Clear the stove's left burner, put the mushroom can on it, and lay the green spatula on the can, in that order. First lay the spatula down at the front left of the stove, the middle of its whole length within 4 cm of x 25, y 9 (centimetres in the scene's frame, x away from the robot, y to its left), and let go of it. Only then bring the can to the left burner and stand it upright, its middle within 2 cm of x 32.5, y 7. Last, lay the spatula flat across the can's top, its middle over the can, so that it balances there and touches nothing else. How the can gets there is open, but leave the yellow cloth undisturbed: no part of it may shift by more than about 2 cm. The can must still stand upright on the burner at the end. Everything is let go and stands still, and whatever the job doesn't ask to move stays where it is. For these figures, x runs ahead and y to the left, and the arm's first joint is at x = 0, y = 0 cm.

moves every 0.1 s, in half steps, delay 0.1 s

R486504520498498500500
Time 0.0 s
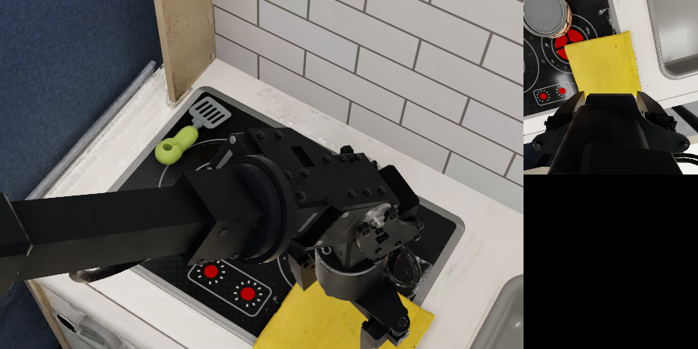C558 R515636306507600506434500575056

R474508535498500502500
R464510551496494502500
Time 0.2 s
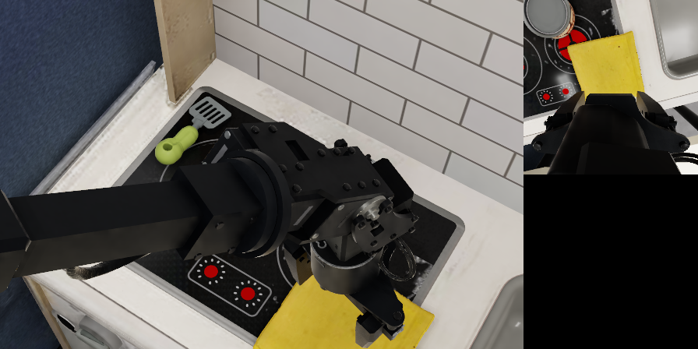C558 R514636308506600506434500575056

R463512557496494502500
R466510553498494500500
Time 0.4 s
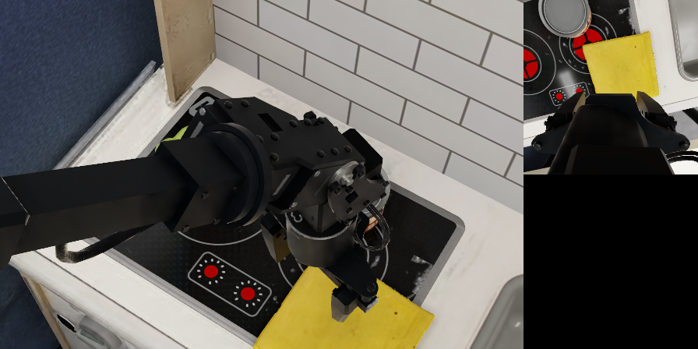C558 R510638313505600505433500574056

R466508553498494500494
R463508557496494502494
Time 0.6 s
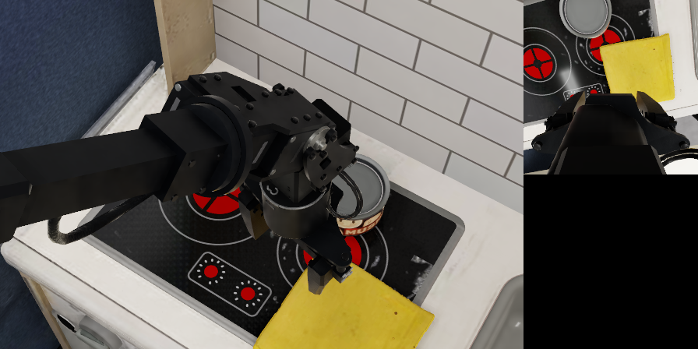C558 R506638319504600504432500573055

R464510551496494502500
R462510551496494500500
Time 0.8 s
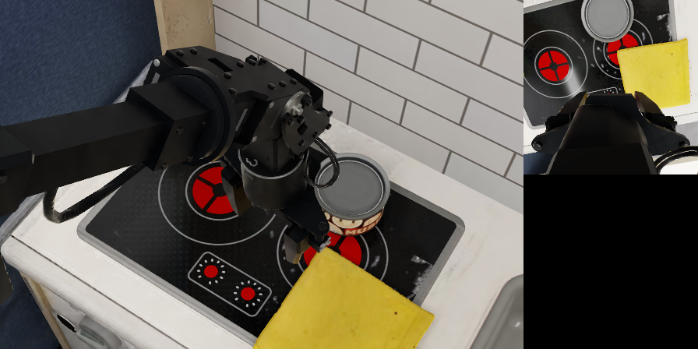C558 R502639325504600504430499572051

R461508555496494500500
R464508551496494502500
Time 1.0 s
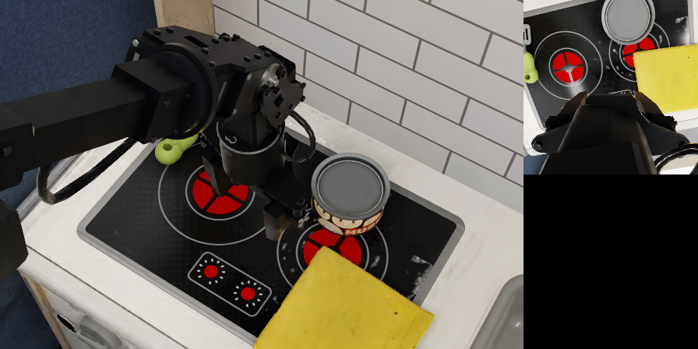C558 R499640330504600504429500571051

R464510549494494503495
R460510553494496503495
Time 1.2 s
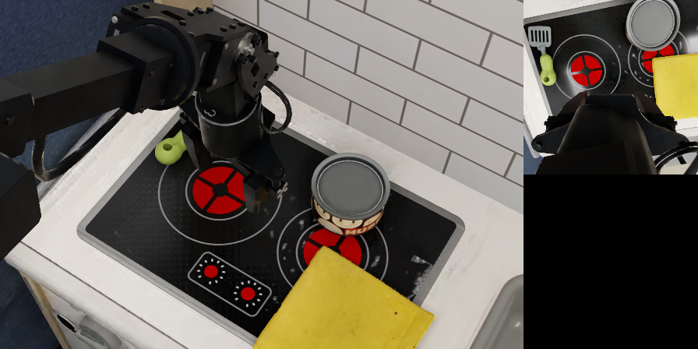C558 R495641336503600504427500569050

R462510549494496503500
R465514545494496503500
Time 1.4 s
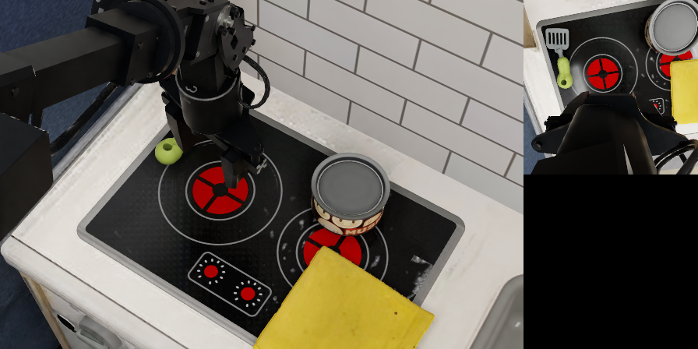C558 R491641342502600503426499568046

R469520540496496502500
R472518534
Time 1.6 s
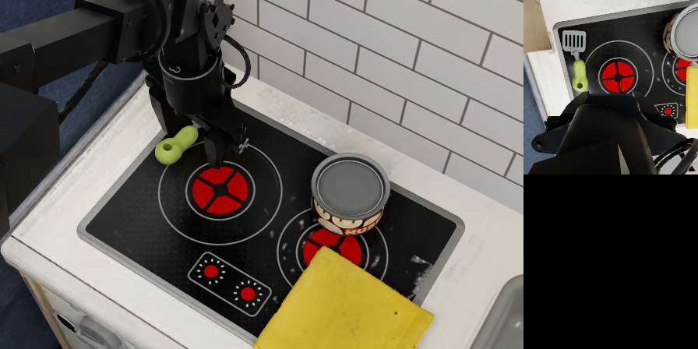C558 R488643346501600503425499566046

R479514527496500500500
R488508516
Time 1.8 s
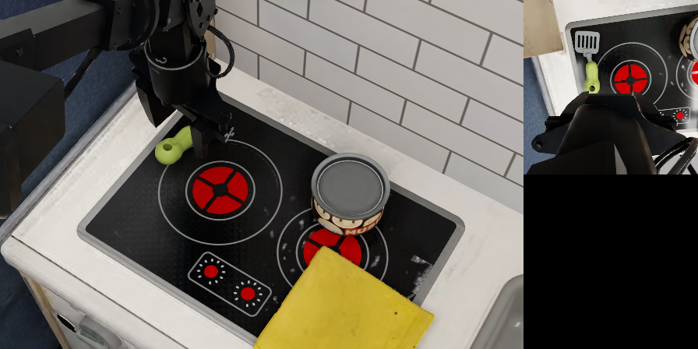C558 R485644350501600502424499565046

R491510511496500502500
R493512511
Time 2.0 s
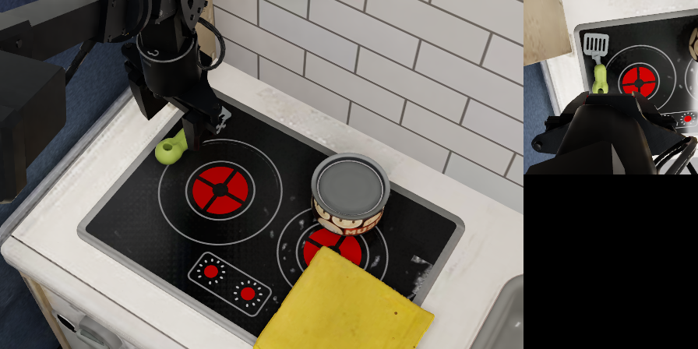C558 R483645352501600502424499564046

R493512509
R493510507
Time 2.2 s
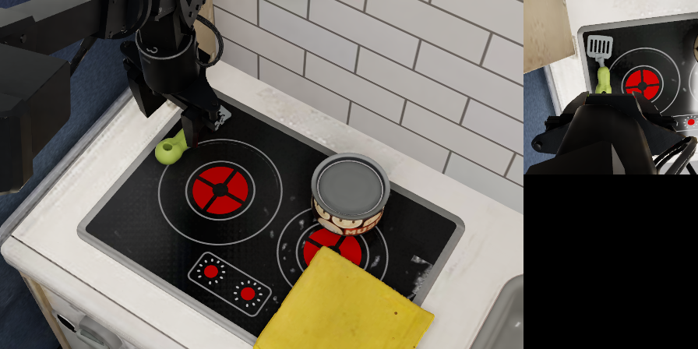C558 R483646353501600502423499564046

R493510509
R495510509498502500500
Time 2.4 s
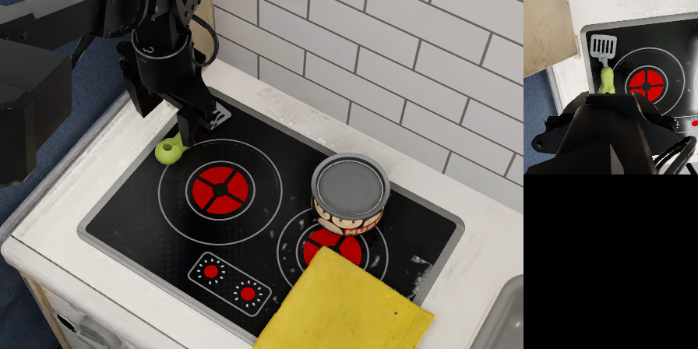C558 R482647354501600501423500564046

R495510509
R497506506
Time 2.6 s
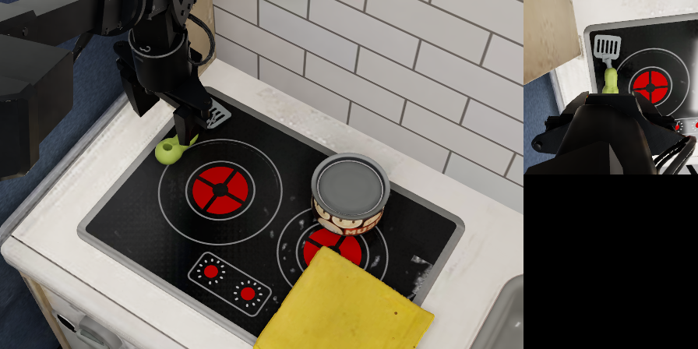C558 R481648355500600501423500563046

R498504502
hold
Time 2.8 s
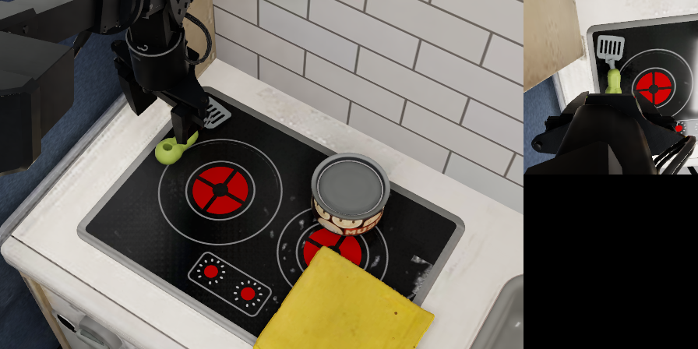C558 R481649355500600501423500563046

hold
hold
R502516498
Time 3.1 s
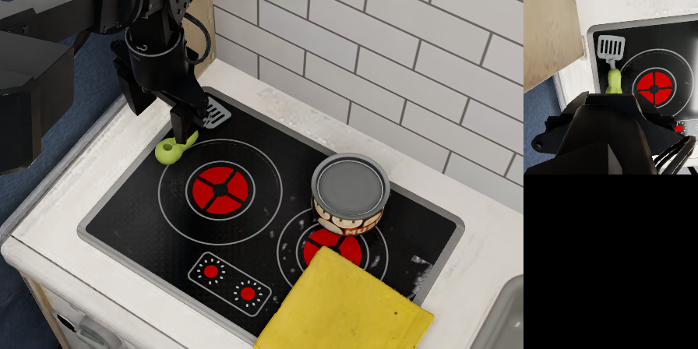C558 R480649355500600501423500564046

R504532498
R503542496500500500500
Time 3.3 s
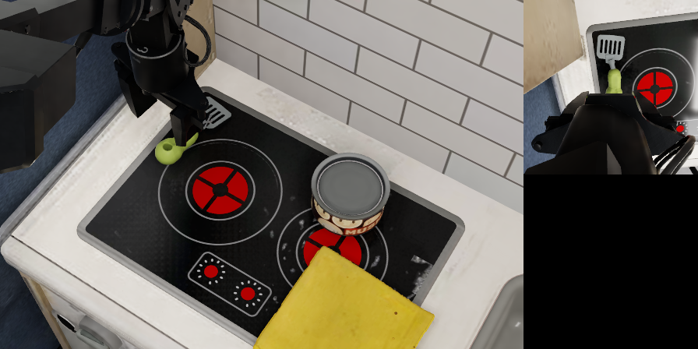C558 R481651356500600501423500564046

R503544496
R503542494
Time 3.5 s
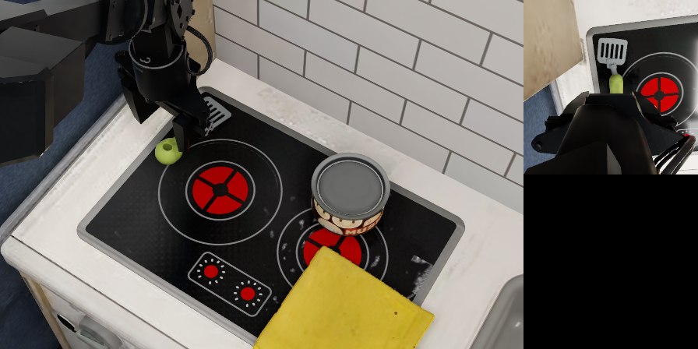C558 R481655356501600501423499564046

R503540494
R503524494498500502466
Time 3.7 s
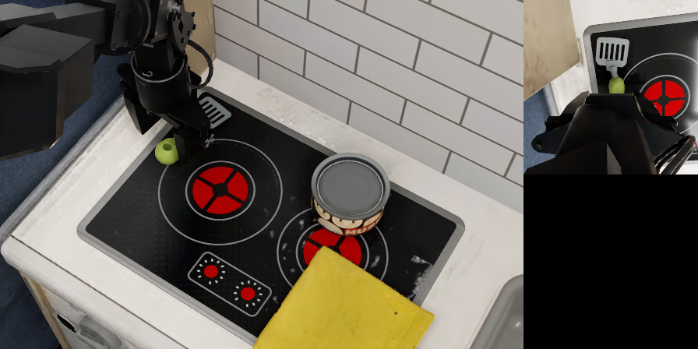C558 R480658356500600501423500564046

R501510494498500502466
R503502496498500500480
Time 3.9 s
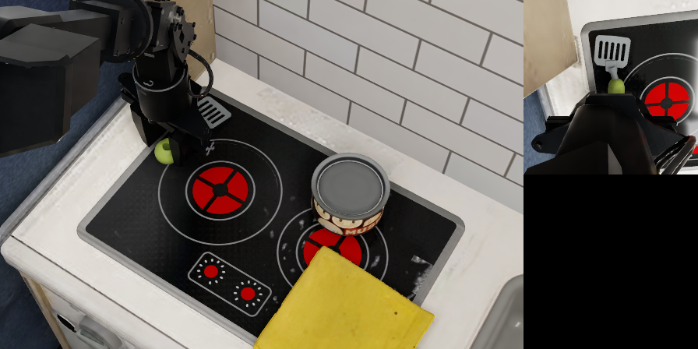C558 R480660356500600501423500563027

R502502498500500500490
R504502498500502500490
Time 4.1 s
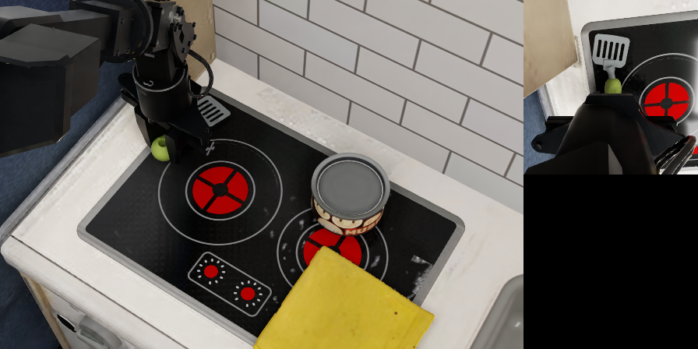C558 R480660356500600501423500563023

R503502496498502500490
R502478500500500500490
R502456502
R502446504502500500490
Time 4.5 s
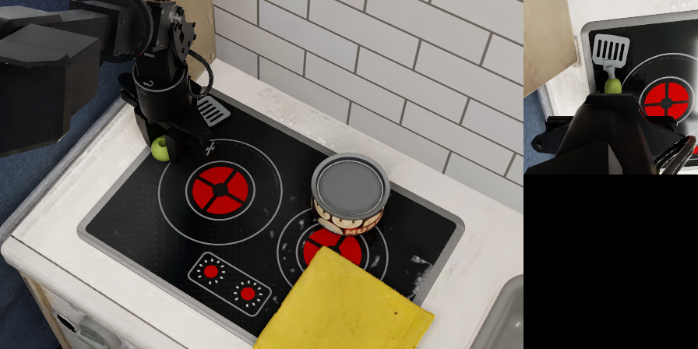C558 R480659355500600499422500563023

R503446508506500499490
R503464508
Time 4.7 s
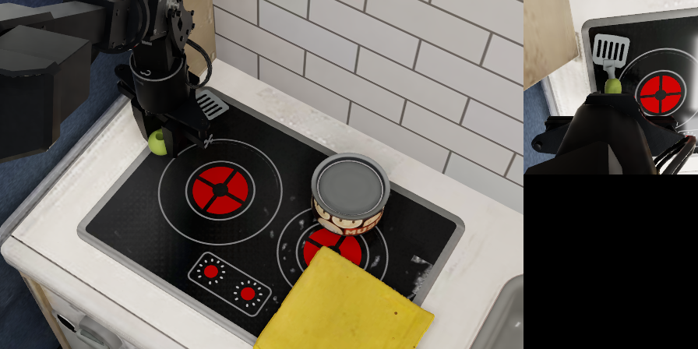C558 R480655355500600499422500563023

R503480506
R502488504
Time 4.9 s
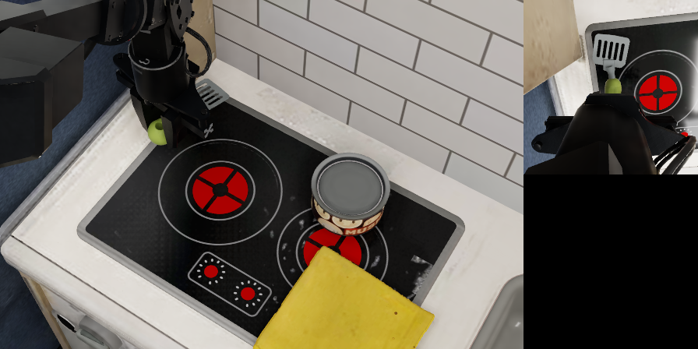C558 R480653355500600500422500563023

R502490502
R502490504
R502490502
R502492502
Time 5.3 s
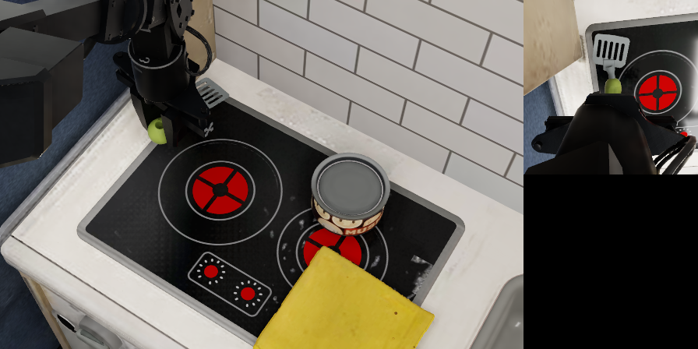C558 R480652356500600500422500563023

R500494502
hold
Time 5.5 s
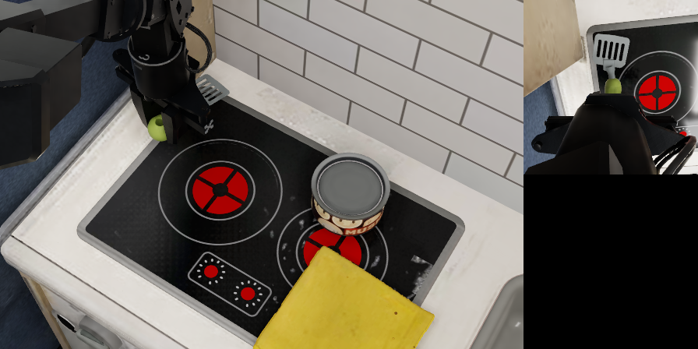C558 R480652356500600501422500563023

hold
hold
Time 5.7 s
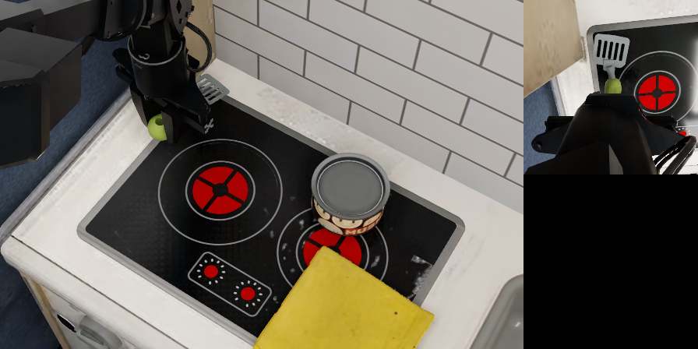C558 R480652356500600501422500563023

hold
R500504486500486500490
R499506472502472498490
R500504466502470498490
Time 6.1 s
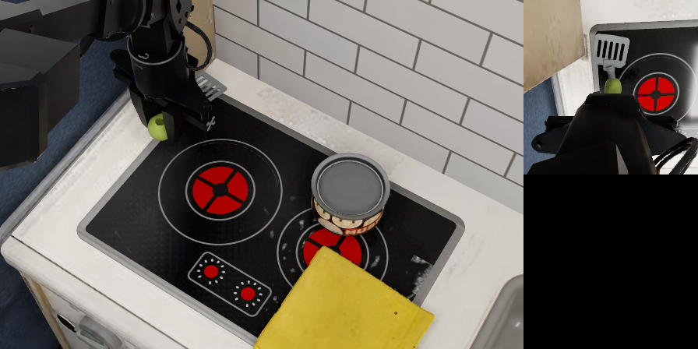C558 R480651355500600501417500556023

R500504468502470500490
R500504468502470500490
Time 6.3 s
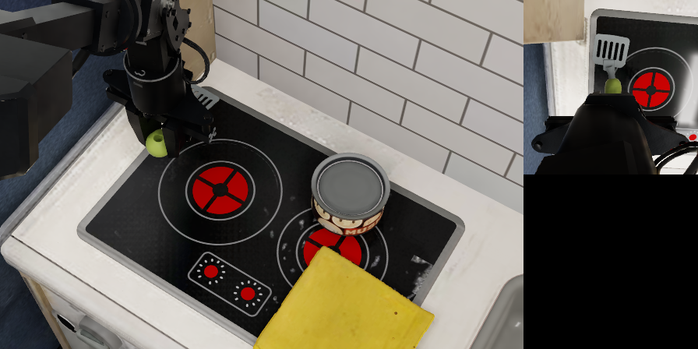C558 R480652351500600501411500546023

R500502468500470498490
R498502468502470498490
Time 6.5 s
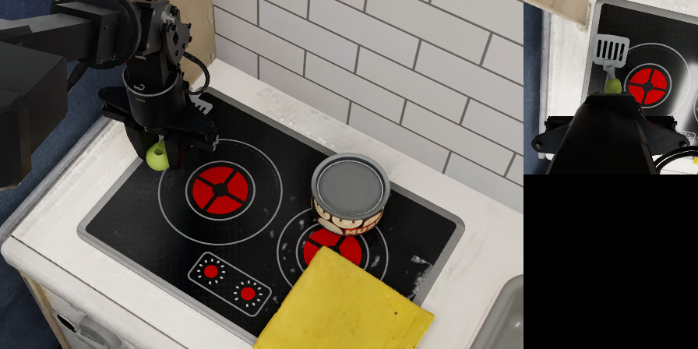C558 R480652348500600500406500535023

R498504470502468498490
R498504468500470498490
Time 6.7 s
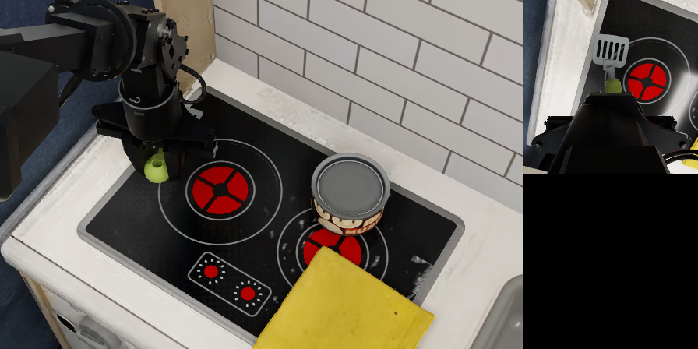C558 R480652345500600501403500523023

R498502468502470500490
R498502468502468500490
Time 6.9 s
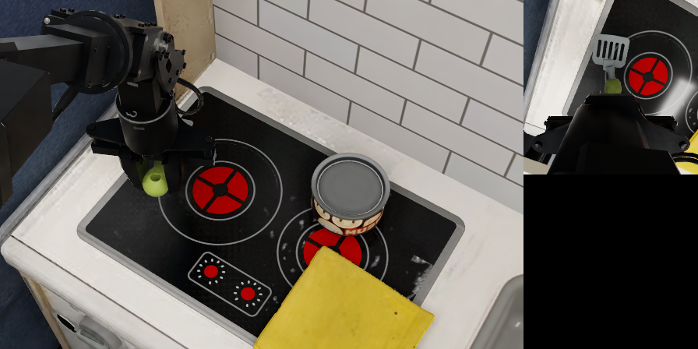C558 R479652341500600500401500511023

R498502470502470498490
R496504470502470498490
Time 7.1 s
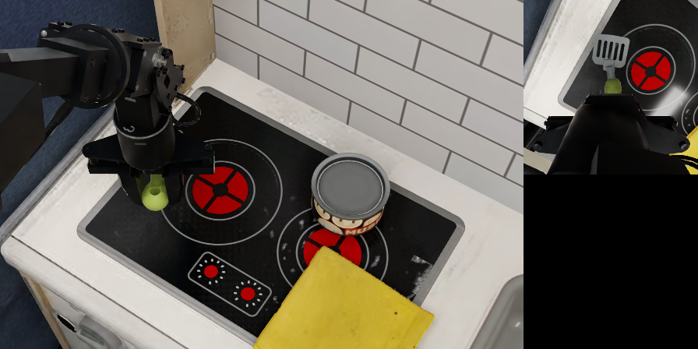C558 R479652338500600500400500498023

R496504468502468498490
R498506470502468498490
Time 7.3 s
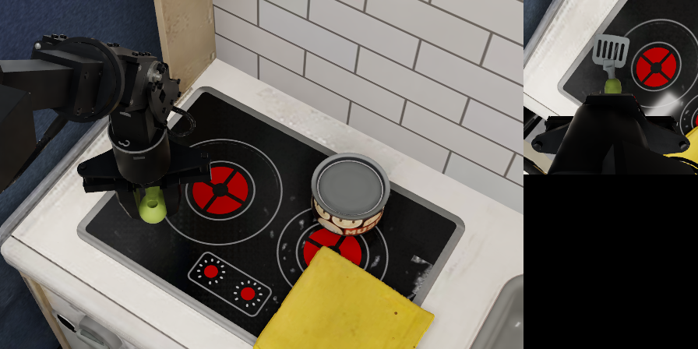C558 R478652335500600501401500486023

R499508474502468500490
R499516478500478500490
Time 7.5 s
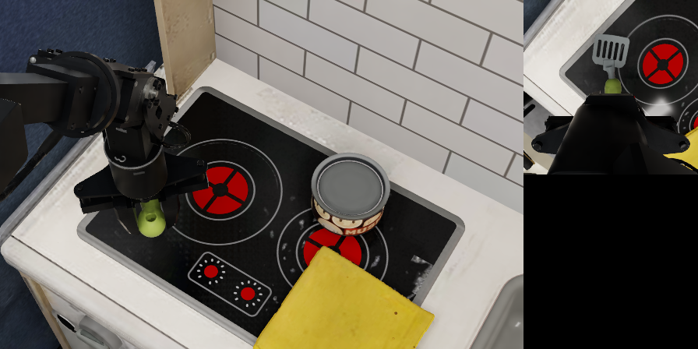C558 R478653332500600501404500474023

R498522482500488500490
R498520486498492500490
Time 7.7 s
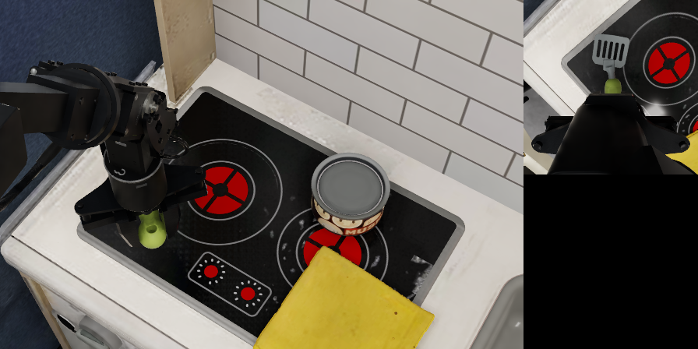C558 R478654331500600501406500467023

R499522488
R499524492
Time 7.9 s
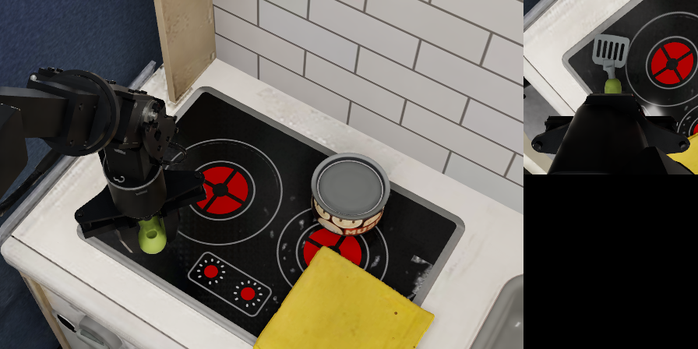C558 R478655330500600502406501465023

R497524490
R497522492
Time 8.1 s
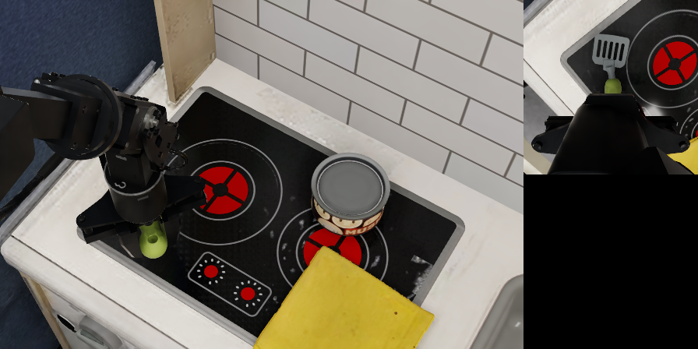C558 R478656330500600501406501465023

R499524492
R499522492
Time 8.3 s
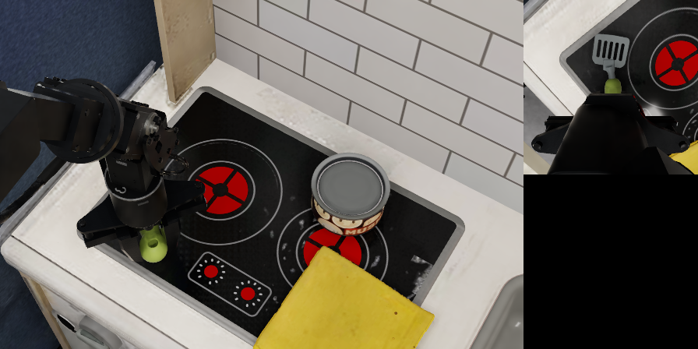C558 R478658329500600502407501464023

R497516492496500500514
R499510492496500500514
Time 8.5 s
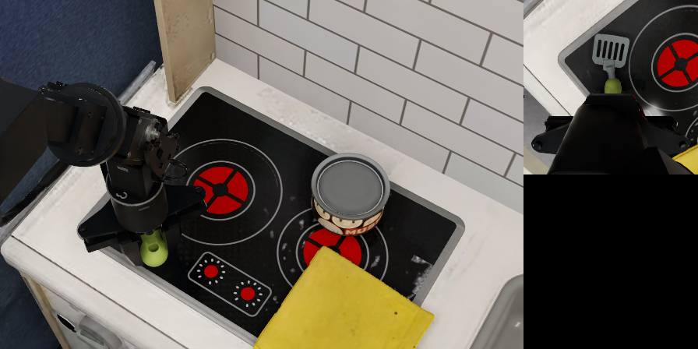C558 R478659329500600501407500464024

R500508496498500500510
R500508496
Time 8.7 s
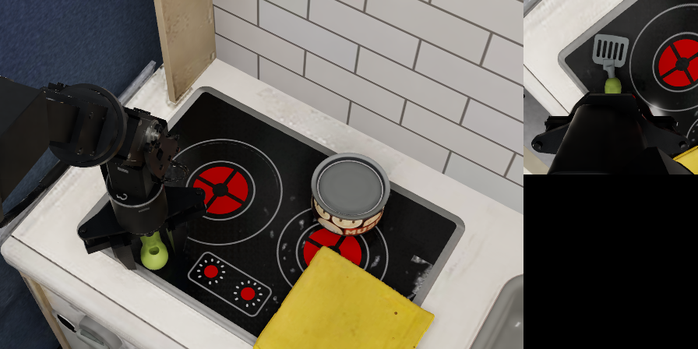C558 R478659329500600501407500464036

R500508496
R497506494
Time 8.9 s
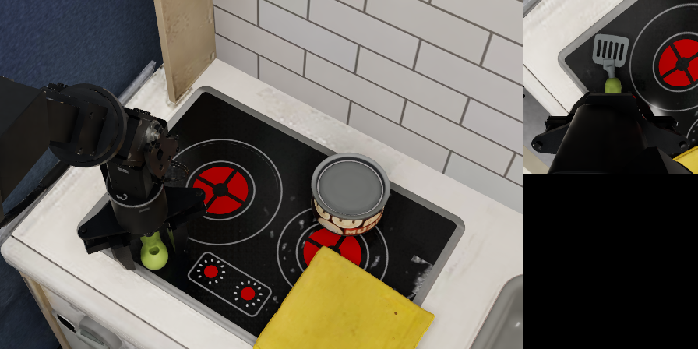C558 R478659329500600501407500464036

R500504498
R500504498
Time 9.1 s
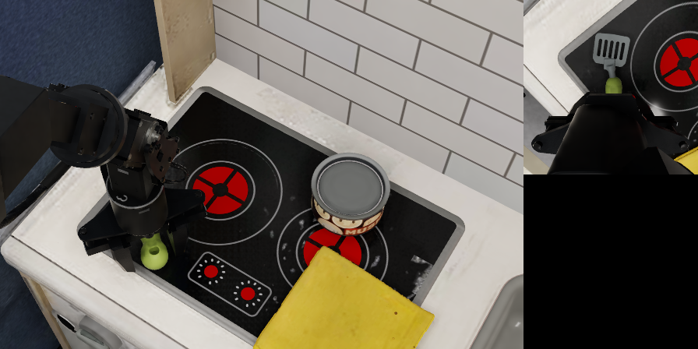C558 R478660329500600500407500464036

hold
hold
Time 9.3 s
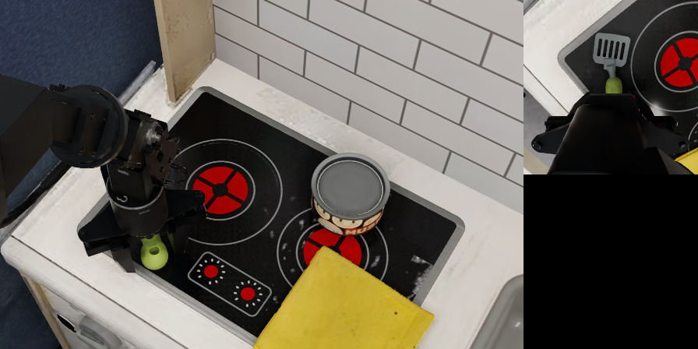C558 R478660329500600500407500464036

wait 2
R502468504502500500500
R503436510504500498500
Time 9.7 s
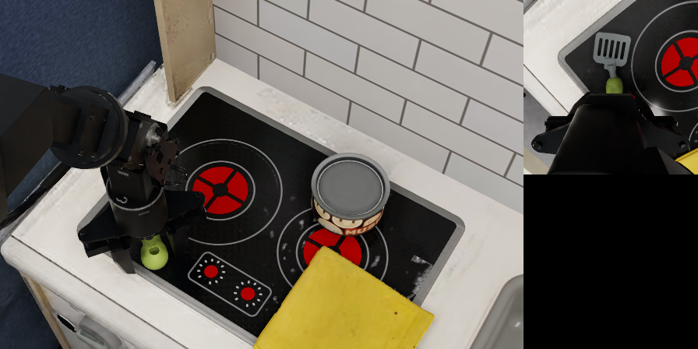C558 R477660328499600500407499464036

R516424512506496497508
R526426513506494499508
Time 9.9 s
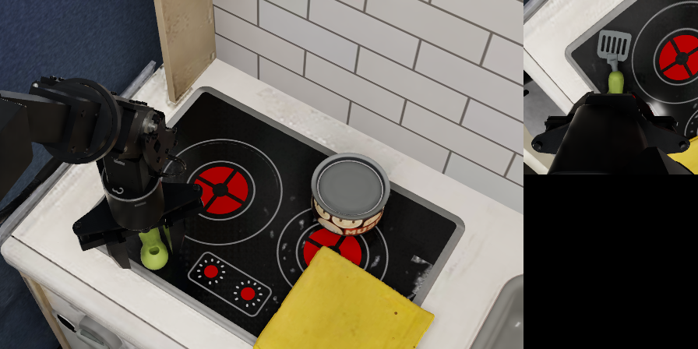C558 R478653328499600500407499464040

R546456510504480501500
R562482510502470504500
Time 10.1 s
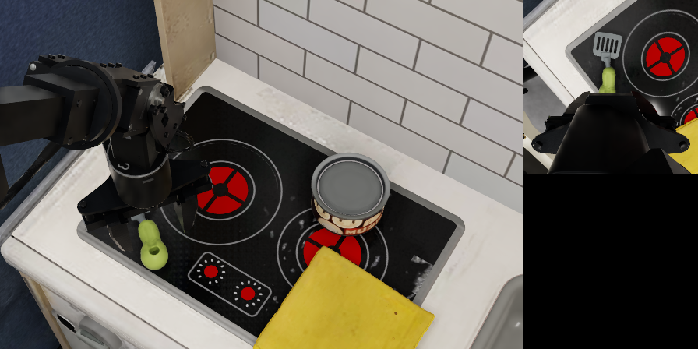C558 R480648329499600501409500459043

R570496509501472506500
R572502509503472508500
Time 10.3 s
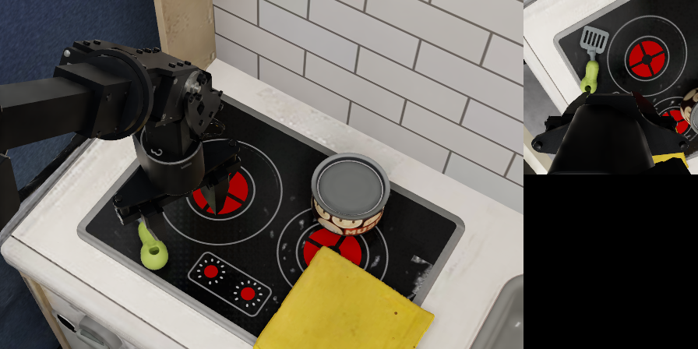C558 R487647331499600502415500447043

R549502506503484506500
R549500506500486504500
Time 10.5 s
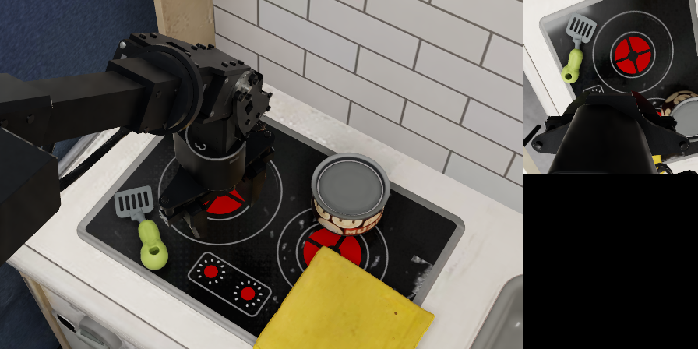C558 R494647332497600503421499439043

R560500509501472506500
R547500508502484504500
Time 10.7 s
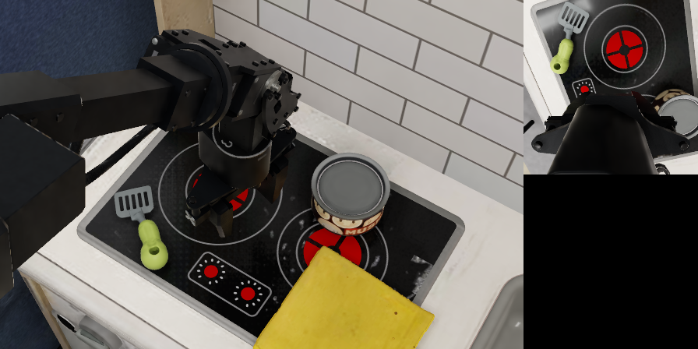C558 R499647332496600503427499432043

R549502504503486506500
R560500509503472508500
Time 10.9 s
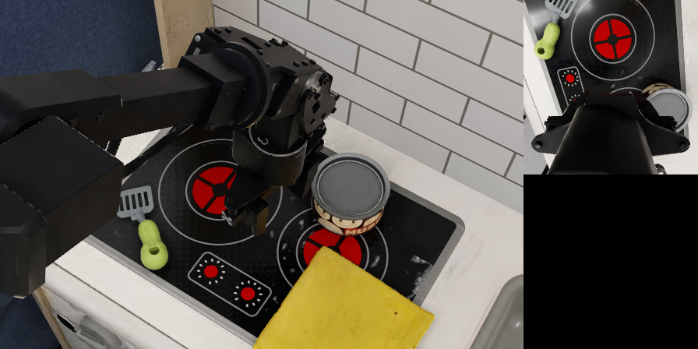C558 R504647333495600504431499427043

R547502506502482504500
R547502506502484504500
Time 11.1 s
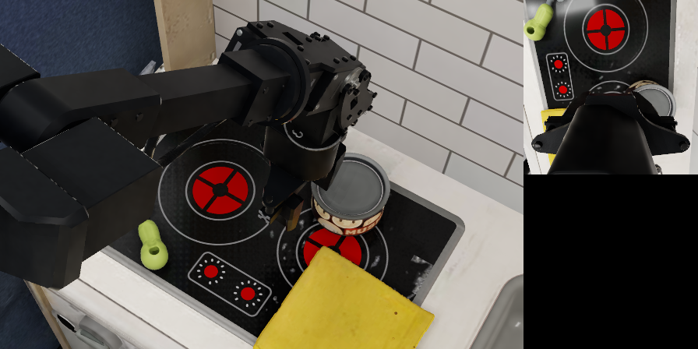C558 R510647334493600504439499421043

R558500511503472506500
R547500508502482504500
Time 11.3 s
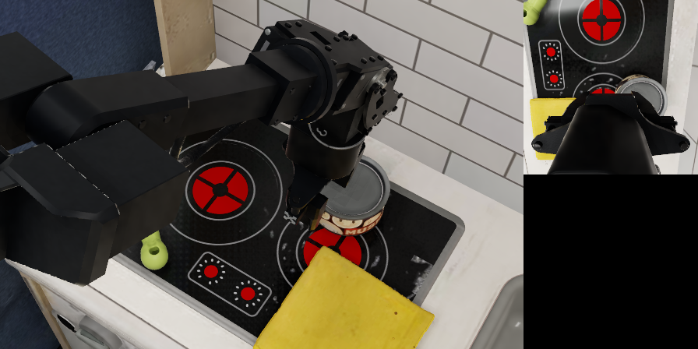C558 R514648335492600504447499415043

R541502503500486504500
R541500505501480506500
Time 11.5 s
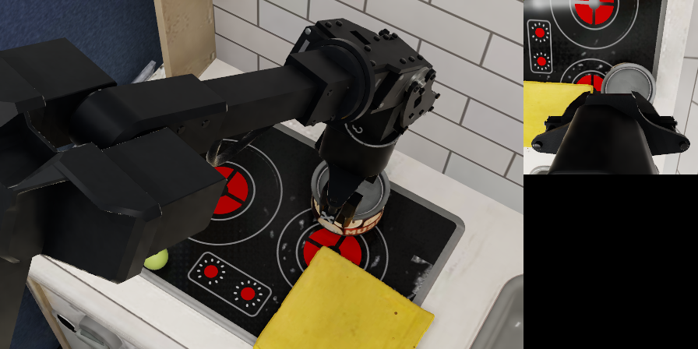C558 R519648336491600504452499412043

R541500507502484504500
R531502504502488504500
